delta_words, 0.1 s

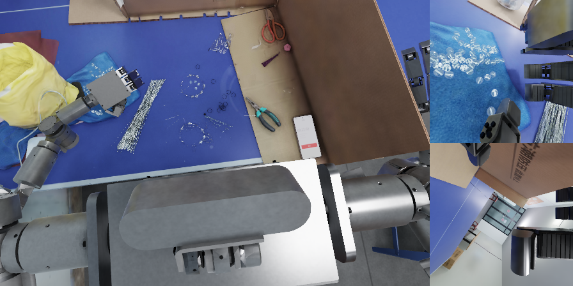R 470 565 258, -12 34 93, 3 94 -34, 124, tips -60 -28 152, -103 -170 146, -78 -190 142, -5 -90 64. L -329 877 362, -15 95 28, 53 -16 83, 21, tips -57 92 118, -57 116 114, -33 140 123, -11 105 32. Camera 910, 0 99 17, 100 0 0

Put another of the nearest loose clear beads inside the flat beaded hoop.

R right 0i500500500m500500500 L left 35 up 9 near 11 cw 2 tipleft 2 open 2t500500500i500499500m500499500
